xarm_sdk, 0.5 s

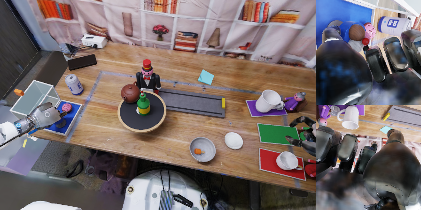R 391 -372 270, 43 64 -63, -90 35 -26, 34, tips 42 -145 239, 44 -189 238, 36 -145 142, 59 -145 137, 72 -151 118. L 399 580 73, 42 42 -81, 84 -51 18, 54, tips -49 142 227, -49 211 224, -21 160 127, 2 159 126, 18 171 111. Camera 30 28 884, 54 9 -84, 16 -99 0
right.set_servo_cartesian([390.6, -371.7, 270.2, -157.5, 46.8, -94.3])
right.set_gripper_position(311)
right.move_thumb(42.3, -144.9, 239.1)
right.move_index(43.6, -188.6, 238.3)
right.move_middle(35.8, -145.3, 142.1)
right.move_ring(59.4, -144.6, 136.7)
right.move_little(71.9, -150.8, 118.2)
left.set_servo_cartesian([399.0, 579.8, 73.5, 167.8, -34.2, 66.0])
left.set_gripper_position(491)
left.move_thumb(-48.7, 142.3, 226.6)
left.move_index(-49.3, 210.9, 224.0)
left.move_middle(-20.8, 159.7, 126.7)
left.move_ring(1.9, 159.5, 126.4)
left.move_little(18.0, 171.4, 111.2)

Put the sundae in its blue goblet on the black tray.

right.set_servo_cartesian([390.7, -371.6, 270.0, -157.6, 46.8, -94.5])
right.set_gripper_position(322)
right.move_thumb(42.4, -145.3, 239.0)
left.set_servo_cartesian([384.3, 523.4, 133.1, 167.4, -34.3, 64.6])
left.set_gripper_position(98)
left.move_index(-49.2, 210.7, 224.0)
